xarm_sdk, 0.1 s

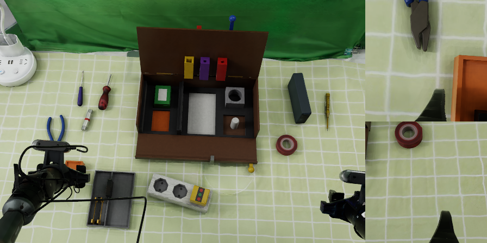R 248 -328 176, 57 1 -82, 1 -100 -1, 47. L 297 325 48, 43 0 -90, 2 -100 1, 67. Camera 11 9 1027, 42 3 -91, 7 -100 0
right.set_servo_cartesian([248.5, -328.5, 175.7, -179.6, -34.7, 0.3])
right.set_gripper_position(403)
left.set_servo_cartesian([296.8, 324.5, 48.5, 179.5, -25.2, 1.6])
left.set_gripper_position(570)

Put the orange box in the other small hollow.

right.set_servo_cartesian([249.1, -328.8, 173.6, -179.4, -34.2, 0.2])
right.set_gripper_position(413)
left.set_servo_cartesian([302.6, 323.6, 31.6, 179.7, -25.4, 1.0])
left.set_gripper_position(575)
